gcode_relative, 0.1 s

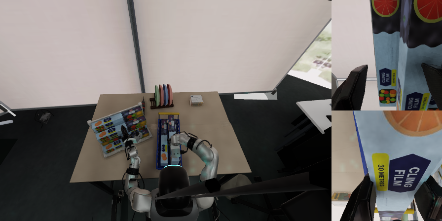R 324 -26 164, 36 0 -93, -4 100 -2, 37. L 404 289 201, 90 43 -1, -1 0 -100, 61. Camera -87 48 1020, 62 -3 -79, -3 -100 2

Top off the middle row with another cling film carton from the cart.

T1 G91 G1 X-5.0 Y4.3 Z-0.5 A-0.1 B0.0 C2.5 S26.3
T2 G91 G1 X4.7 Y2.3 Z0.2 A0.0 B0.0 C0.0 S62.0
